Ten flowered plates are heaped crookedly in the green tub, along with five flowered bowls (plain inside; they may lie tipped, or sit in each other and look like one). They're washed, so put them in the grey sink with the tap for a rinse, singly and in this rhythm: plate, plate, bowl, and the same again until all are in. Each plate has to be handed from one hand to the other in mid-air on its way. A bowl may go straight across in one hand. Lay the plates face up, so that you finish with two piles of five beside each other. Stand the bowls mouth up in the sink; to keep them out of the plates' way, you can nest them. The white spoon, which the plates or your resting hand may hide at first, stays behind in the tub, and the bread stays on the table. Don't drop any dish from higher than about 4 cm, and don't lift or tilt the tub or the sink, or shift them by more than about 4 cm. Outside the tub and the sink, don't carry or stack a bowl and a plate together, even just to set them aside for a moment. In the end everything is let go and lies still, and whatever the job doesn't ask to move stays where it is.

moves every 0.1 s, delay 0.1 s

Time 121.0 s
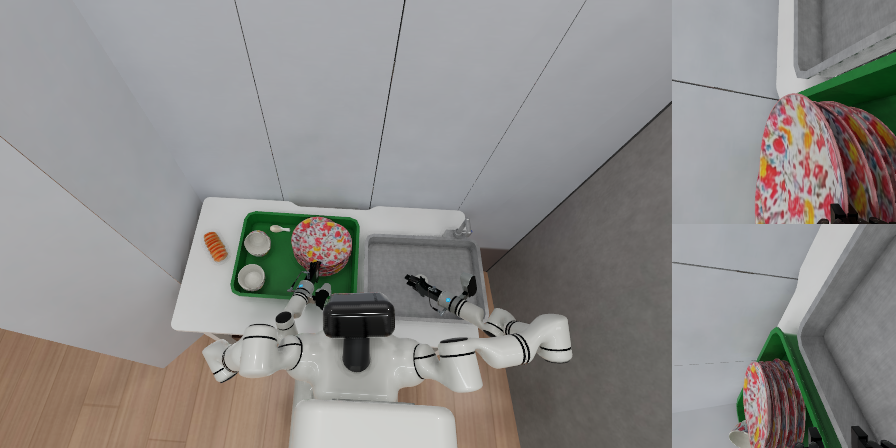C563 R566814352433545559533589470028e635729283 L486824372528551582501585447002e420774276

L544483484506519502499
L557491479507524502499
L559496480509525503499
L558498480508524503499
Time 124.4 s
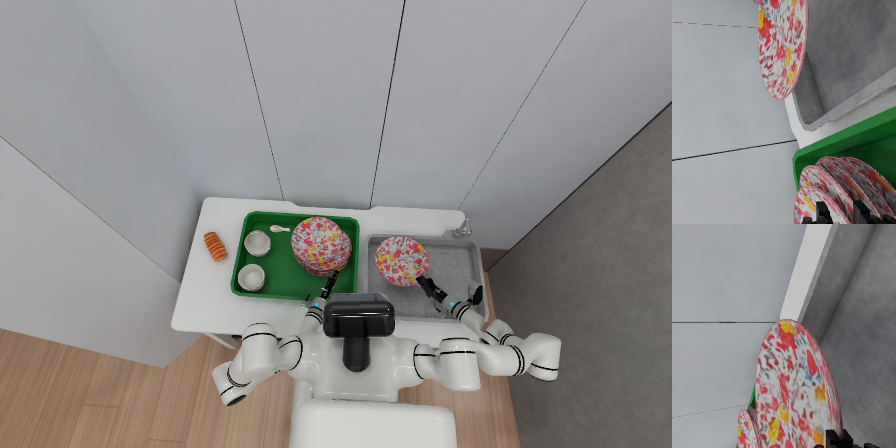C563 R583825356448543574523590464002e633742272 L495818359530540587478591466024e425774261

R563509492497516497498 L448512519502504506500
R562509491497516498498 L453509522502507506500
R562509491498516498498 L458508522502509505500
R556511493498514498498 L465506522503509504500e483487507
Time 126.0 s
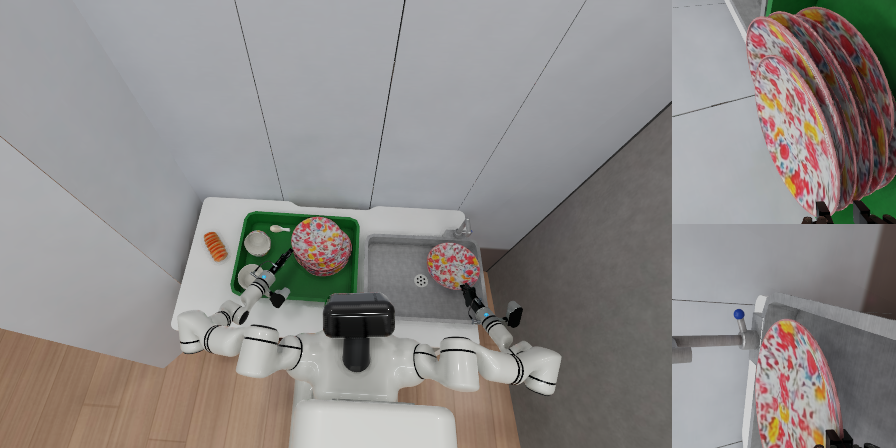C563 R622836353478550584512587452002e630748266 L457829385545536581460590482024e403755292

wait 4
R498511502501502499498 L503502505
R496523504502504499498 L506504509
R493530502502504500498 L508505512
R493530503502504500498 L508505513
R494523504 L508504513
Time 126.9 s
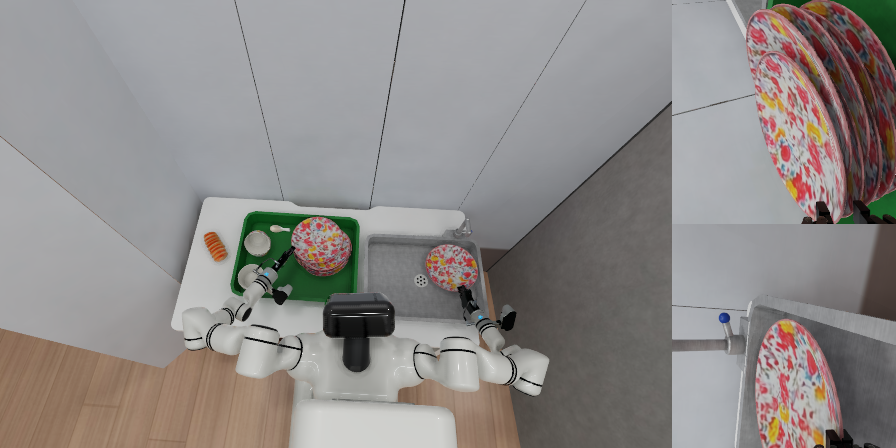C563 R622847354484548586511588454002e626756267 L459831389545536581460590482024e405757295

R495517503 L507504512
R498508501501500500528 L505505507500500500488
R498502501500500500528 L504506503500500500488
R499501500500499500521 L502504500500500500480
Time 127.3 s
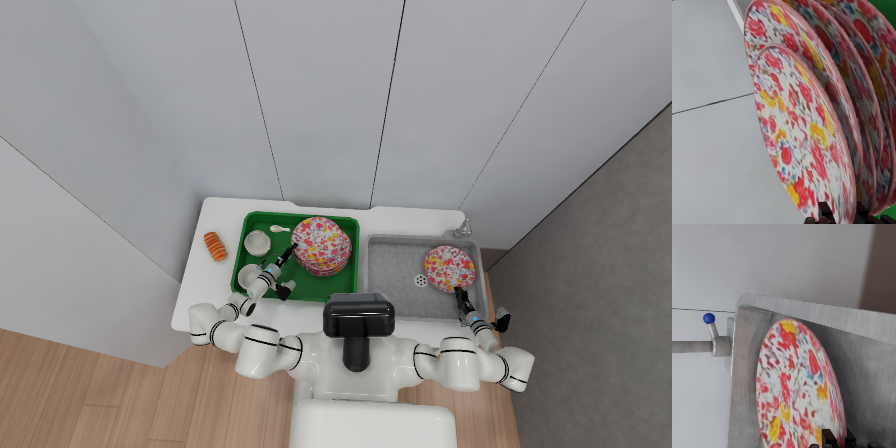C563 R621851355484547587510588454024e622762268 L461833392545537581460590482014e408759298

R500500500500500500505 L501500500500501500486
hold
R499502499
R503495490 L499489499
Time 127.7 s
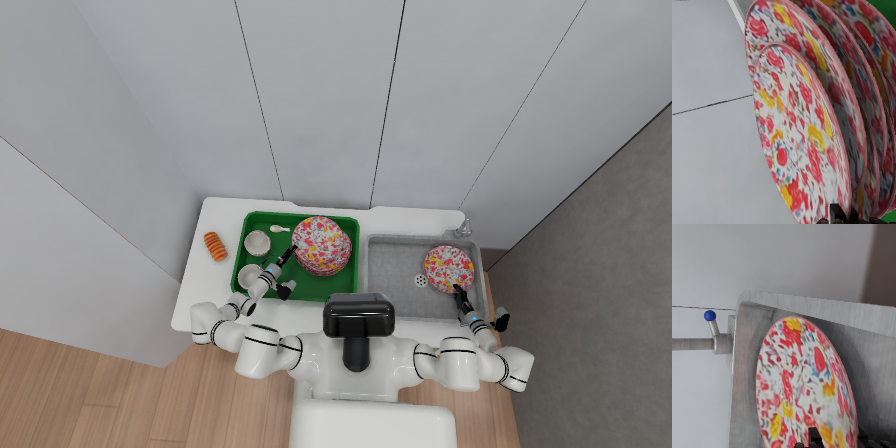C563 R620850355484546587510589455029e623761267 L462833392546536581461590482002e407758298

R504489481 L499478498
R504472482 L511469495500503500499
R503457489 L524466492500506499499
R487453495500494500500 L543478488501511498499
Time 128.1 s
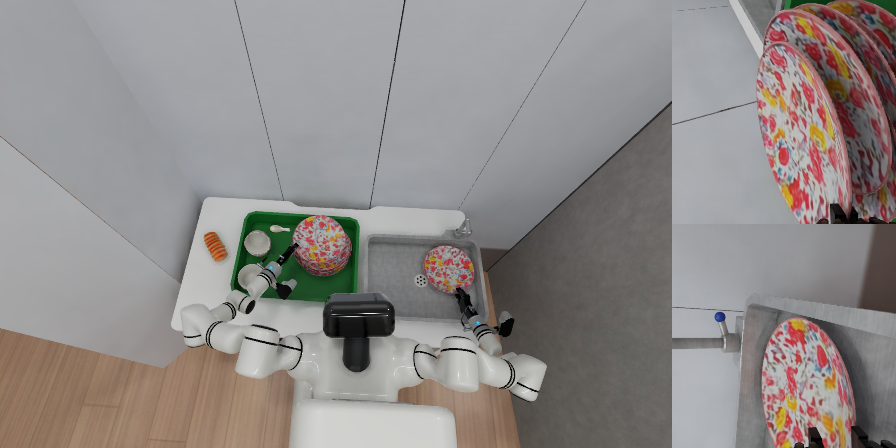C563 R621840350484546587510589455029e627752262 L467822390550537578459590484002e405755297

R471457497499488500500 L553492486501514499499
R456465500500483500500 L560497485501515499499
R448472501500481500500 L562494487501515498499
R444476502500480501500 L562495486501516498499
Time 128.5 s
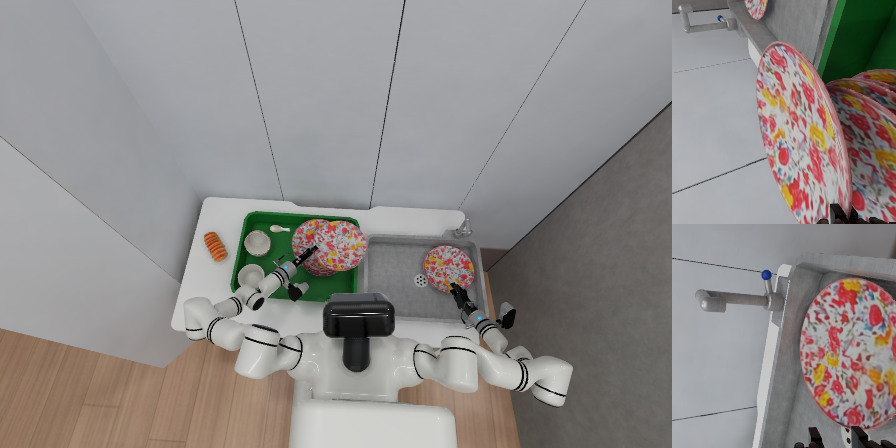C563 R604826349466546582519589458029e633738261 L489821384565536567458590493002e407755303

R444474503501480501500 L562495486501516499499
R444475502501480500500 L558495487502515499499
R443475502501480500500 L555495487501514498499
R448478503501482501500 L542495491501510499499
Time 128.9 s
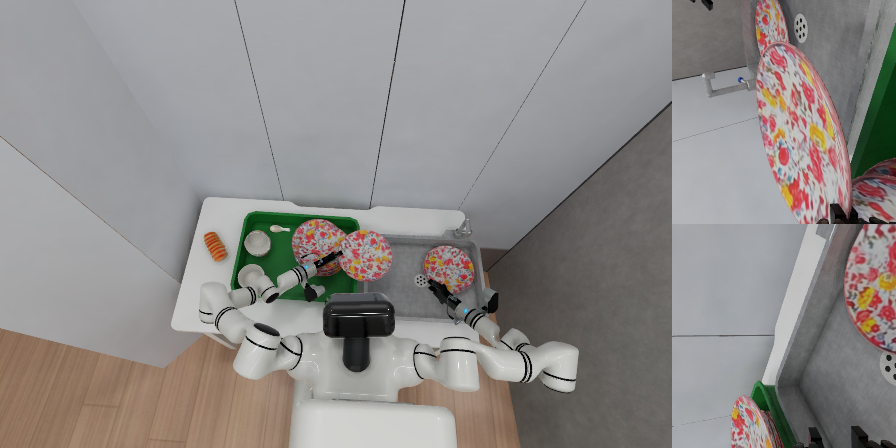C563 R584817349446545571527589464029e635732268 L510821379577535554458591501002e413755313

R452482505501483501500 L532494494502508499499
R466496507501490500500 L515498497501504499499
R478505510501495499500 L506497500
R489507505 L501497501
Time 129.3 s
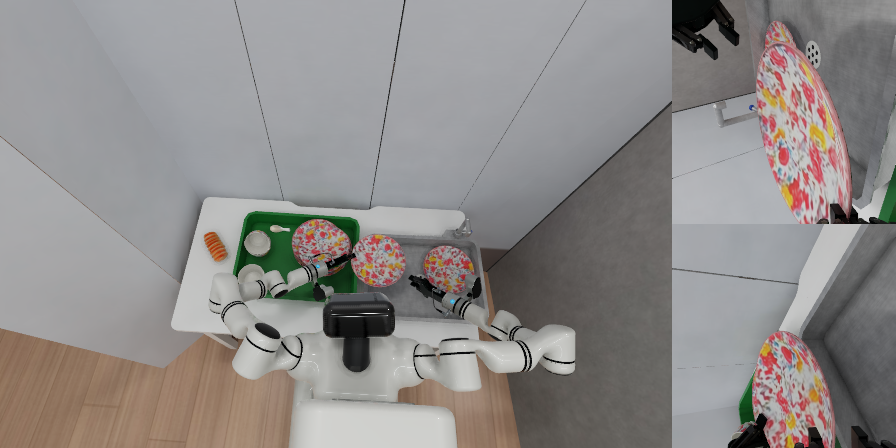C563 R567813351433545560533590470029e635730277 L520820377581534547459591506002e419755319

R496502502 L501497500
L501497500
L501498501
L500498501
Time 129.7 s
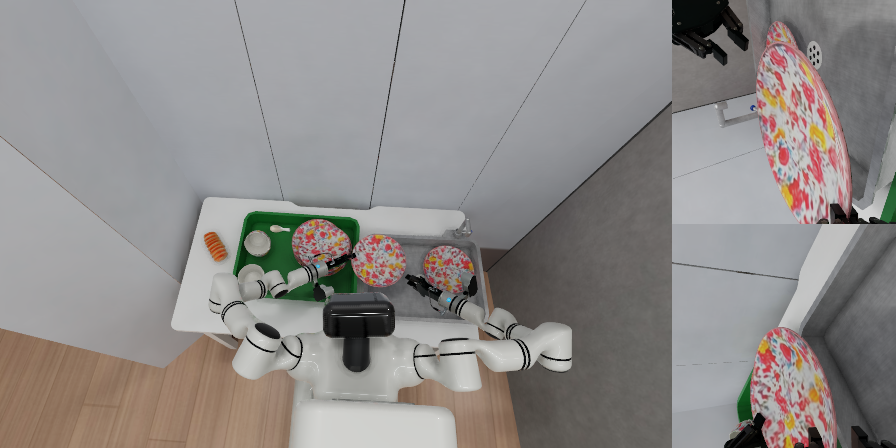C563 R566814352433544560533590471029e635731278 L520820377582534547459591506002e419755319

hold
hold
hold
hold
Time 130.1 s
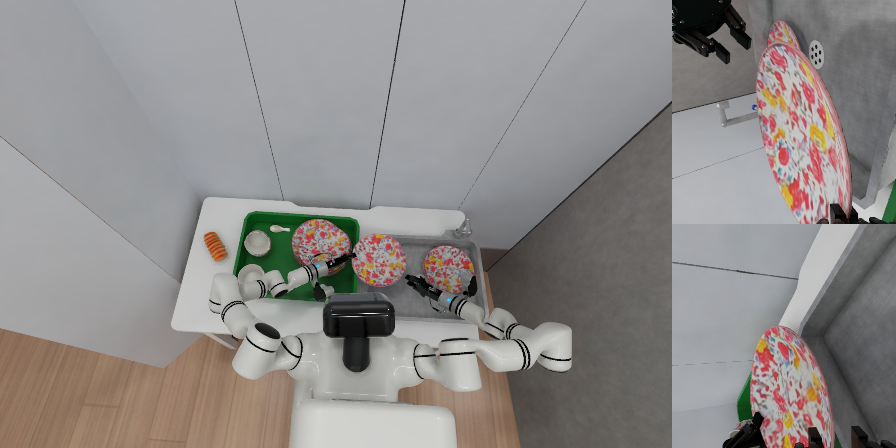C563 R566814352433545559533590471029e635732278 L520819377582533547459591506002e419755319

R494505503502500501500
R489510507505500501500
R485512511505501501500
R483512513503501501500
R485510512501500501485
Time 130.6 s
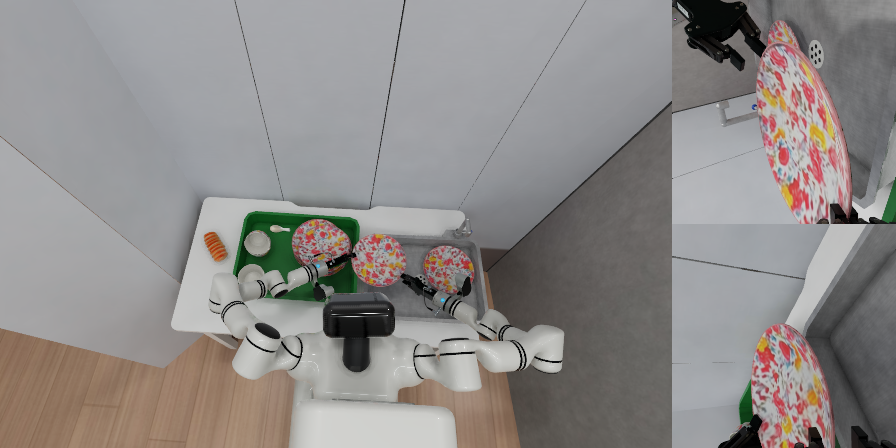C563 R562818355433541562533591476029e633739278 L520819377582533547459591506002e419755319

R488506511501500501485
R493503507500500500476
R497500503500500500484 Le499504495
R500499502500501500494 Le498505494
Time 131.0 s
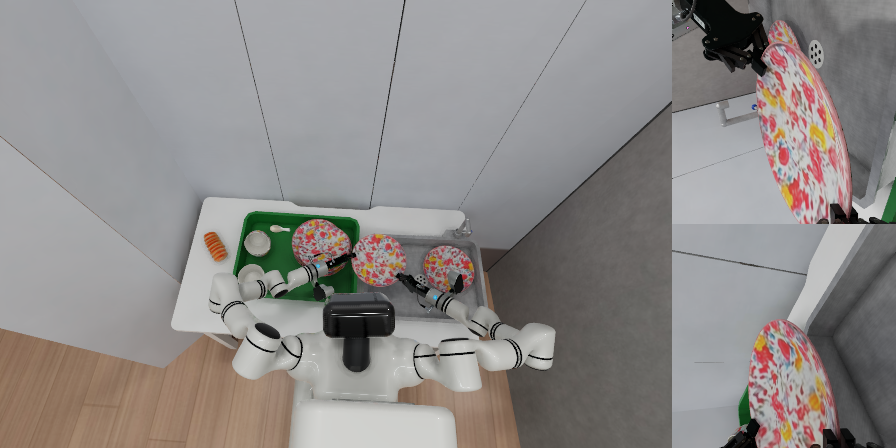C563 R558821358433540562533591476005e632744281 L520819377582533547459591506002e419756319

hold
L501501499499500500523
L501500500500500500523
L491496494500500500517
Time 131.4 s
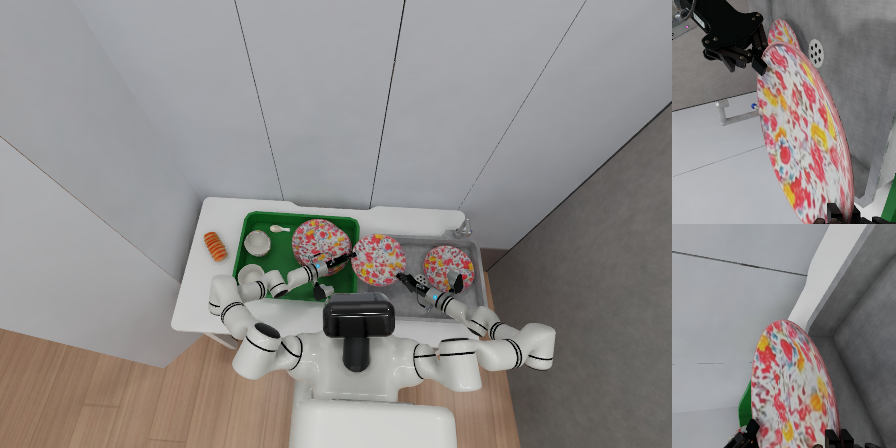C563 R558821358433541562533591476003e632744280 L520819377582533547459591506021e417755317

L480493489
R507504500499502500498 L462494495496501502500
R515509500498504500498 L451495501493503504500
R527516501496508499498 L442496514491502508500
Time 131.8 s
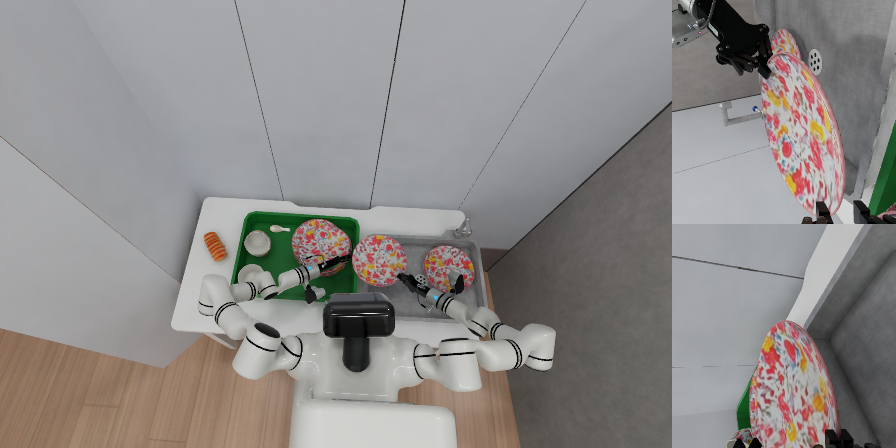C563 R561822358435542564533591473003e632744279 L508817374582537543459591499024e412746318

R533520500494510498498 L439497520489500509500
R533524501494509498498 L438497524490495509500e492459504
R530526503495508498498 L438498524489490510500e489467495
R516523504498505499498 L437501522488486510500
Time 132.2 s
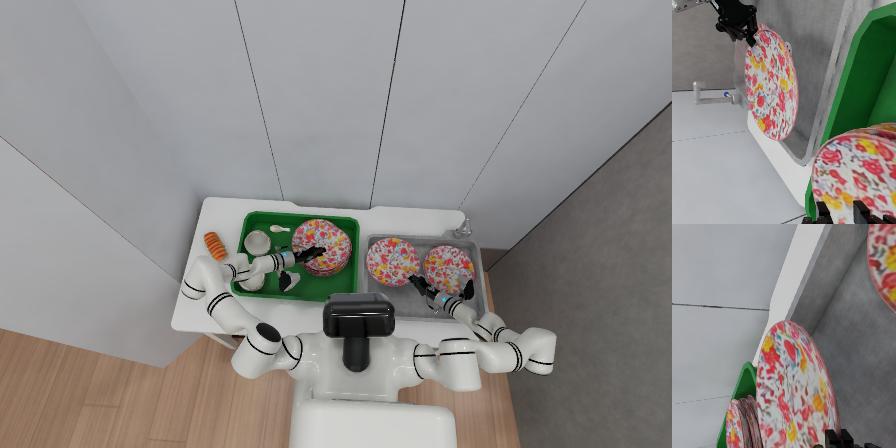C563 R574832359445549568531587462003e631746278 L483816381575553540452585478024e409728322

R504518505 L436500523489484510500
R498509503 L439500522488483509500
R497501502 L440500521488483510500
R498499501 L443500520490484510500
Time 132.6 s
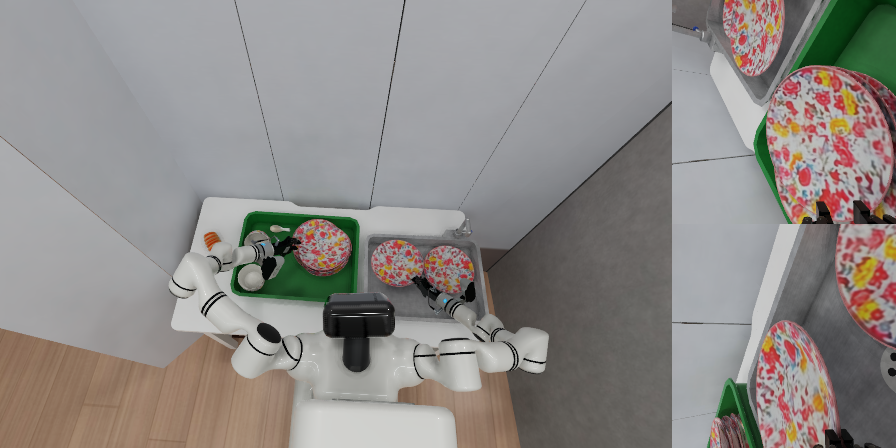C563 R576837360447550569531587461003e630750279 L462816387560567544452574452024e407719320

L445499520490484509500
L447500519490483507500
R498499500 L449499519491484507500
L451501518490484507500
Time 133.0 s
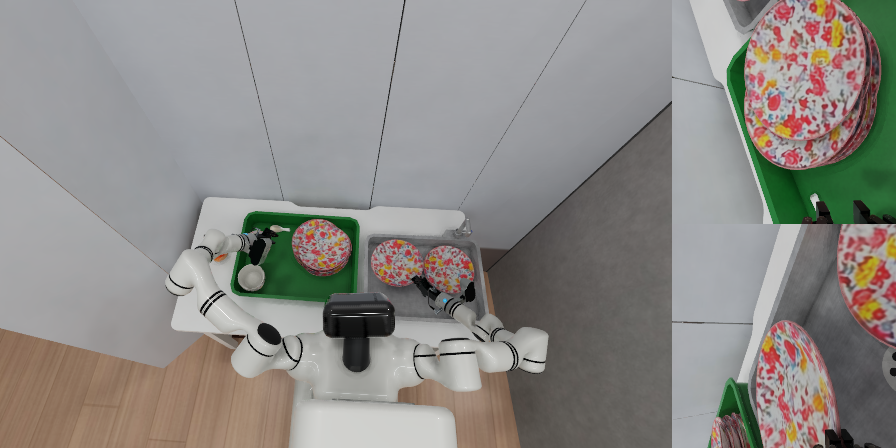C563 R576837360447549569531587461003e630750279 L437817395539581543464557426024e408714321

L452502519490485507500
L473511515494490504500
L491519512498494502500
L500516504498497501500
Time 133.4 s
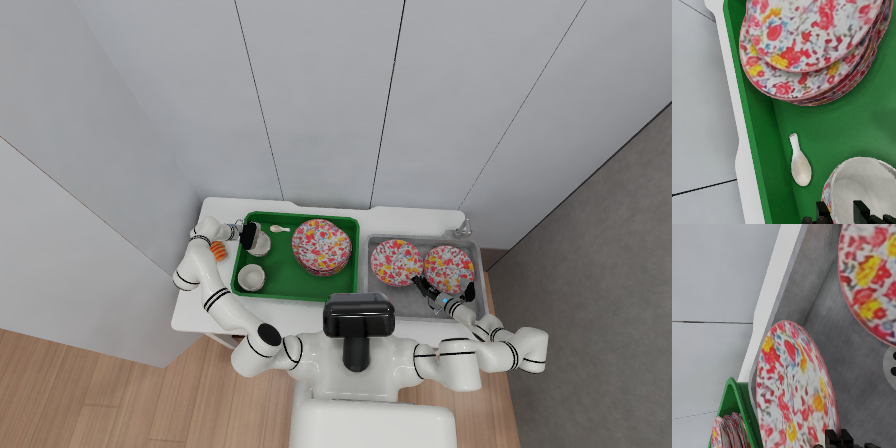C563 R576837360446549569530587461003e630750279 L425820401528587541474548416024e410716324

L498506501
L497500501
L498500502
L497500502
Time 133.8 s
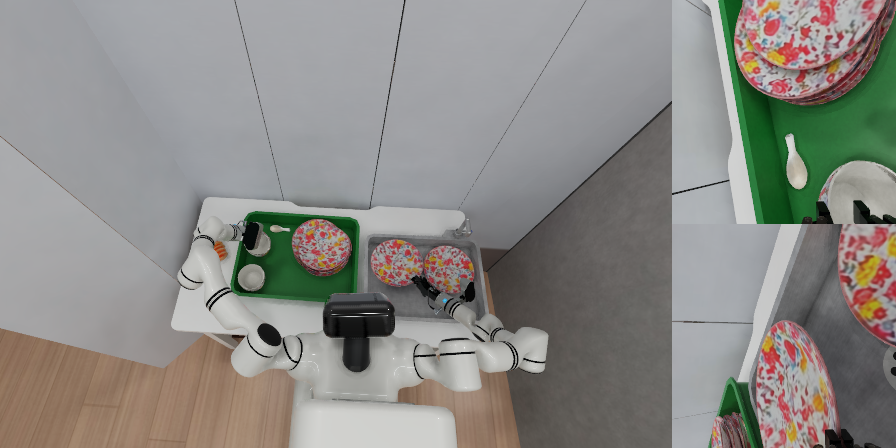C563 R576837360446549569530587461003e630750279 L425822401527588540474546415024e411719325

L497500501
hold
hold
hold
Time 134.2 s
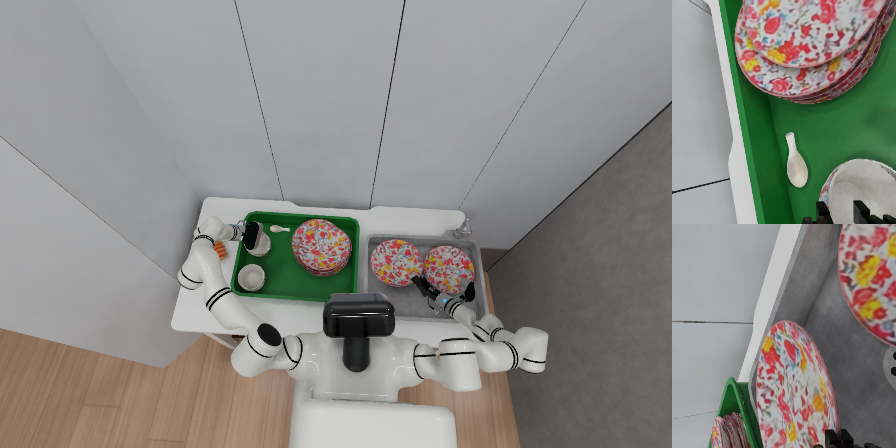C563 R576837360446549569531587461003e628752280 L425822401527588540474546415024e411719325

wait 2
R500511501501500501498 L500505503505500500500
R501523502503499502498 L501510506508500501500
R502531502503500501498 L500516505505499501500
R500530503503500501498 L502517508503499500500
R498523502 L503516508e501524500
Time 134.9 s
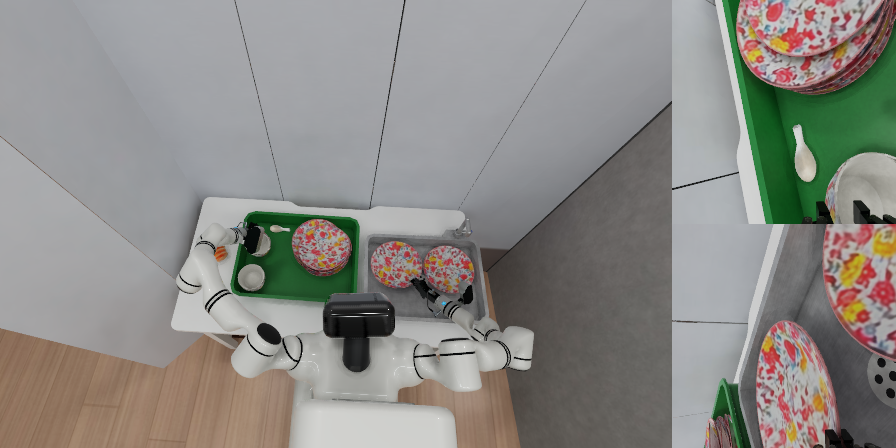C563 R576847361445545570529589466003e623759282 L425827404525584548474553420024e410723324

R499518501 L503515507e503524500
R500508501500500501521 L501511502500501500476
R501503500500500500521 L503505499500500500476
R502501501500500499516e498503494 L502502499500500500488
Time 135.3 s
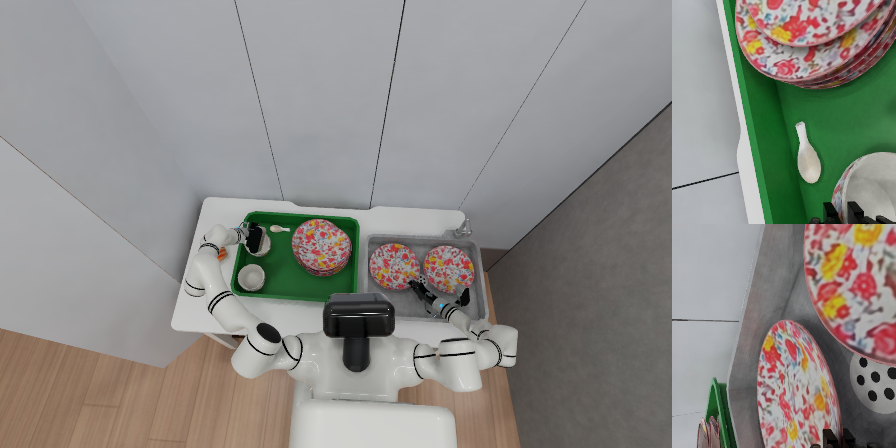C563 R575851361444544570528590466020e618765284 L425830406525584549474554420005e411729324

R502502500e498503494
R502503498
R502503499 Le497507496
R509494493 Le497507496
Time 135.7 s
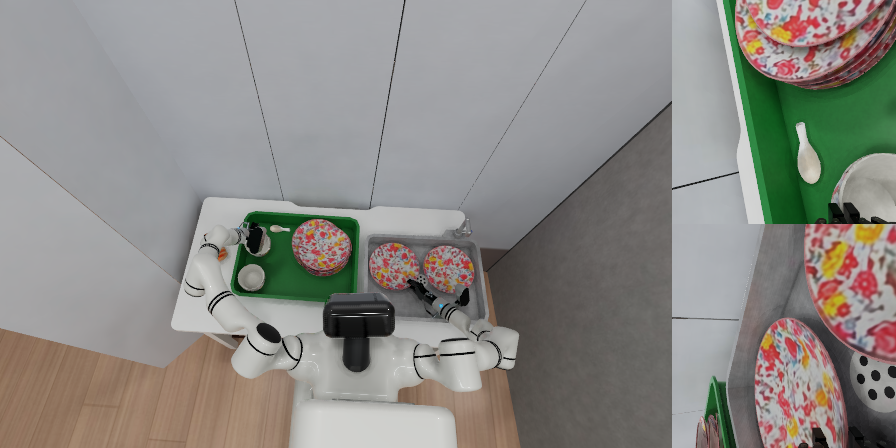C563 R575851361444544570528590466022e619764281 L425830407525584549474554420005e410729324

R515489484 L500501498
R515471485 L500488499
R510453492 L500475499
R520445492500500500505 L503458501500500500496
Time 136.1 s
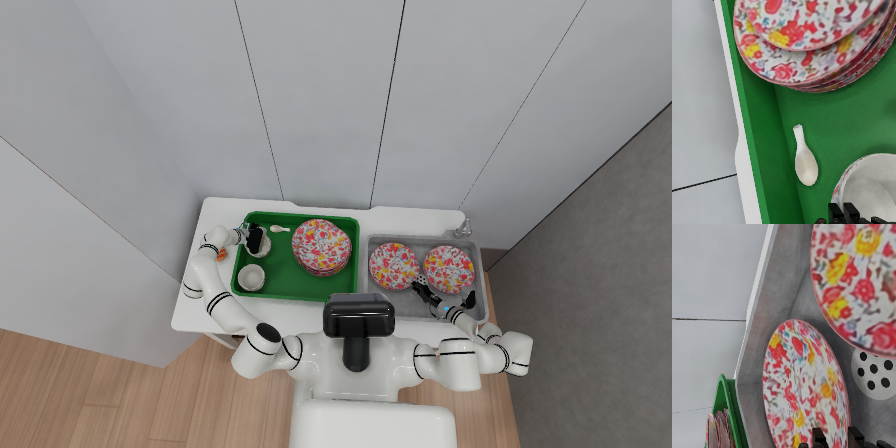C563 R578839357444544570528590466022e626755277 L426827405525584547474553419005e409725322

R532449487500499499505 L505448501500499500496
R540456486 L525457489496498498496
R540460486500498499500 L544471478492496497496
R526481495 L557480472490497497496
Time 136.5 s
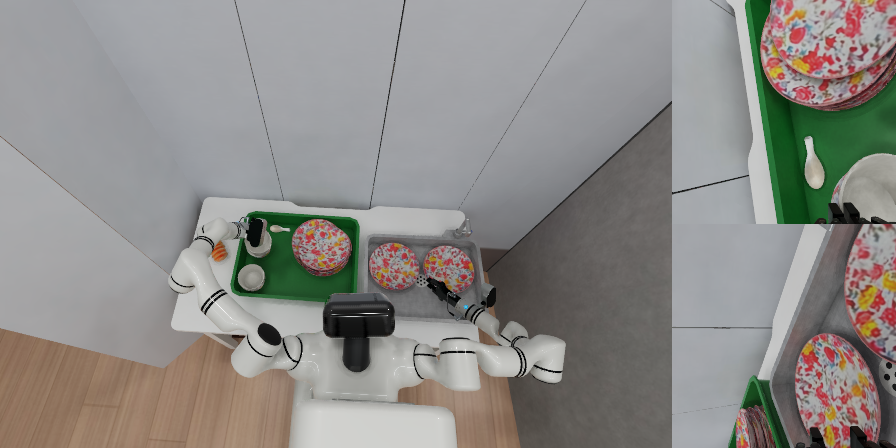C563 R591820352442543569526590466026e634739273 L434813398526588541482546413005e410710322

R511500504 L559479474492497497496e515471504
R500503504 L560481474492497496496e512479503
R499501501 L558485470491498497496
L561487473491497496496
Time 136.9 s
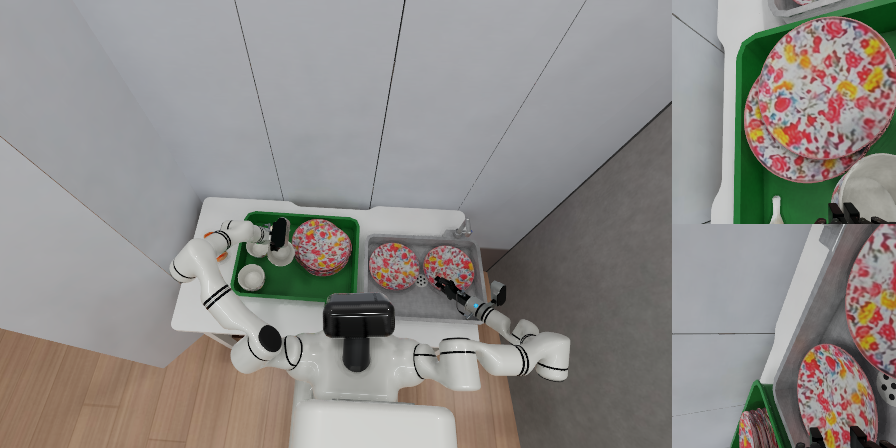C563 R594820353442544569528590466026e635736273 L458807385529591529495532405005e416700324

L557493471490498497496
L555501470489497498496
L556505471490496498496
L557510473490497497496
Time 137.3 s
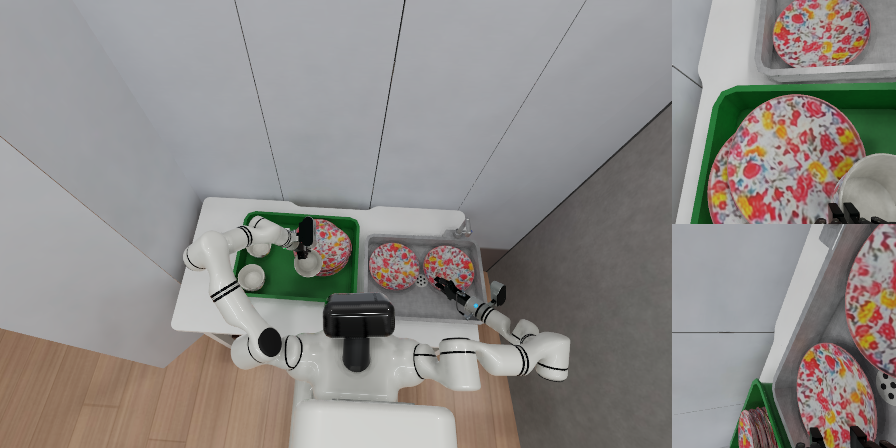C563 R594820353442544569528590466026e635736273 L483806373534593517505516401005e426698330

L557514474489497497496
L557519476489495497496
L557523477490496497496
L556526479490496496496
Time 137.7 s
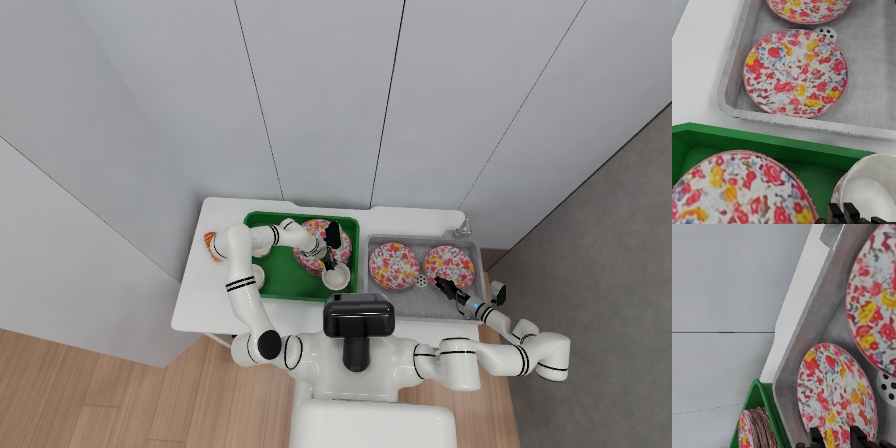C563 R594820352442544568529590466026e635736273 L507813363539592504514498401005e439705338

L556528480489495496496e533540514
L558529480489495496496e534545511
L563527480490495494496
L560525480490495494496
